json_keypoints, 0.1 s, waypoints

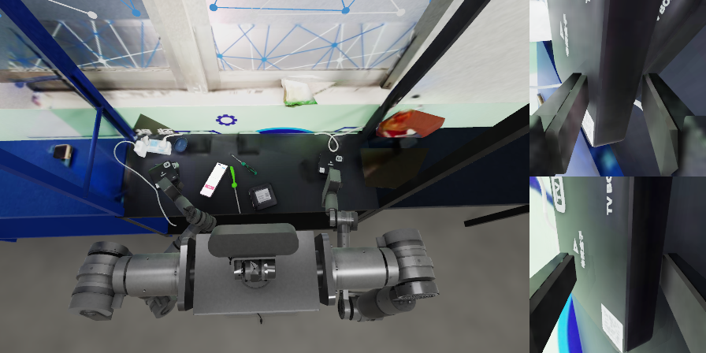R 425 -342 34, 81 -19 -56, -55 12 -83, 42. L 374 396 77, 58 56 -59, -45 -39 -80, 26. Camera -10 -11 1280, 33 -2 -95, -3 -100 1
{"right": {"points": [328.5, -319.3, 101.1, 442.2, -345.3, 59.3, 408.4, -337.9, 8.2]}, "left": {"points": [304.4, 329.3, 148.4, 364.0, 387.1, 58.8, 384.7, 404.8, 95.7]}}

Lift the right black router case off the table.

{"right": {"points": [329.1, -319.0, 101.2, 433.6, -343.5, 45.8, 418.1, -340.3, 22.3]}, "left": {"points": [303.9, 330.3, 148.3, 358.7, 383.7, 49.7, 389.8, 409.9, 105.2]}}
